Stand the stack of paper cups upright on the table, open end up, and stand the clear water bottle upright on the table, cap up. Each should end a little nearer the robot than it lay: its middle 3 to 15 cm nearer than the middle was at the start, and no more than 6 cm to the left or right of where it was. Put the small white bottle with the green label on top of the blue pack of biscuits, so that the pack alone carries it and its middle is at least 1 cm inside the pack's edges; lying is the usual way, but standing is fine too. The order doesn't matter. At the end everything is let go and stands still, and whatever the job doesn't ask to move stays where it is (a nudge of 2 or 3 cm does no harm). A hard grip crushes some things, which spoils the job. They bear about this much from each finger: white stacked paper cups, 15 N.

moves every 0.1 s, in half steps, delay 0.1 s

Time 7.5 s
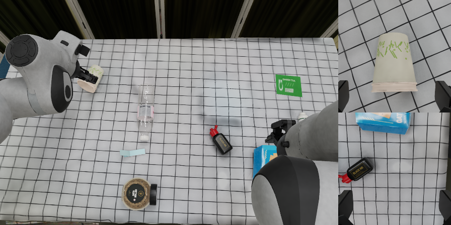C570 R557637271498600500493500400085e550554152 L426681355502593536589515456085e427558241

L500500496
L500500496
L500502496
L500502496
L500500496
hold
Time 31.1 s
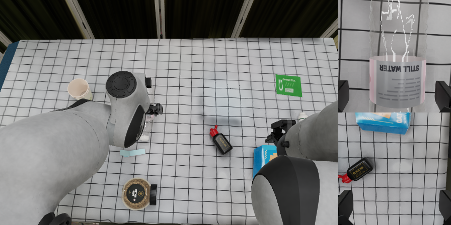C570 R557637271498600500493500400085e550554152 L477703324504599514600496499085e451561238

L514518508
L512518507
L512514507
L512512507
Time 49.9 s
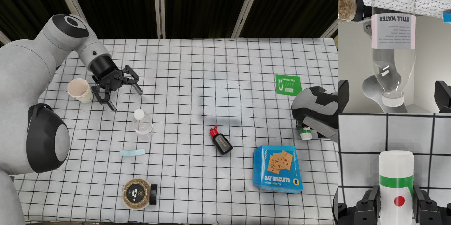C570 R622709312500600500400500504031e574569240 L469670321559514420581500559085e426602275

R502498497
R500474493
R495452490
R486410482
R475376472
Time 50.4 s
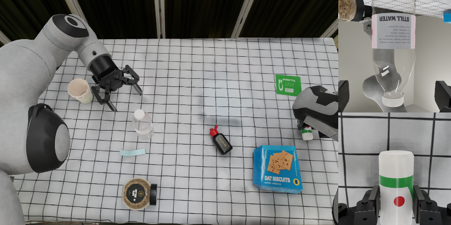C570 R623707311500600499400500504031e573567238 L469670321559514420581500559085e426602275

R451368446
R429372421
R416412405
R411448397
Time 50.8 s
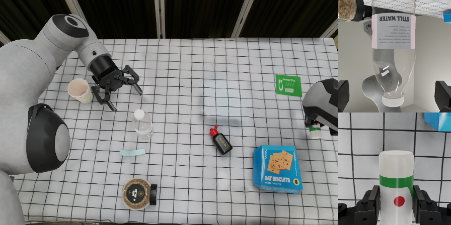C570 R619689307501600499400501504031e568558227 L469670321559514420581500559085e426602275

R413476398
R436492422
R440496430
R441498432506500499490
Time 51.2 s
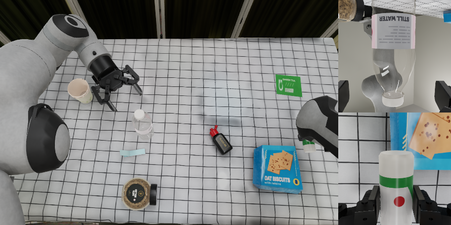C570 R608685295499600497400499504031e563551214 L469670321559514420581500559085e426602275

R437500430507500497490
R448498444508500498490
R450496448508500498490
R456494454508500498490
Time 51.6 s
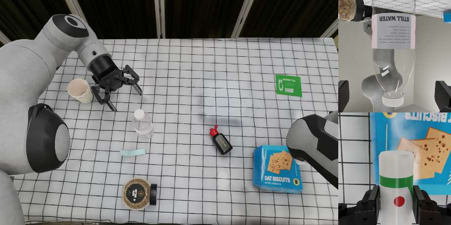C570 R601685286499600496400499504031e561549207 L469670321559514420581500559085e426602275

R458494457508500498490
R465496466508500498490
R469496471508500498490
R473496476507500497490
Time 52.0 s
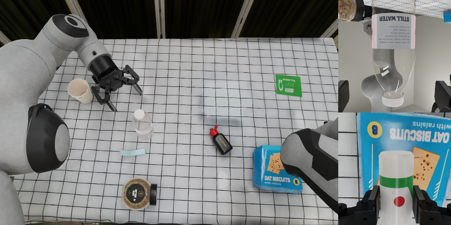C570 R596685280499600497400499504031e559547201 L469670321559514420581500559085e426602275

R475496480507500497490
R478496486507500497490
R479496489507500497490
R479498489507500497490
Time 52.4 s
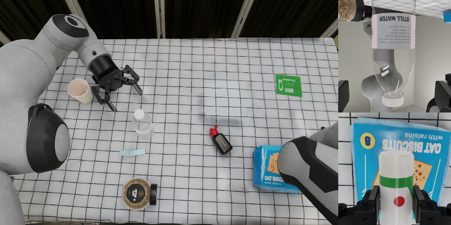C570 R593685277499600497400499504031e558547197 L469670321559514420581500559085e426602275

R482498491507500497490
R484498492507500497490
R485498493508500498490
R488498497508500498490
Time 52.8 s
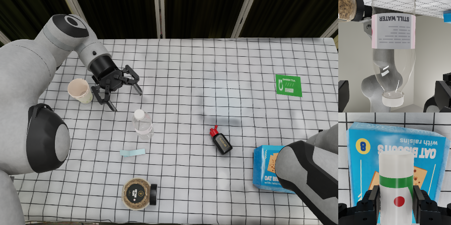C570 R592685275499600497400499504031e558546195 L469670321559514420581500559085e426602275

R491498499507500497490
R492498502507500497490
R493498503507500497490
R493498503507500497490
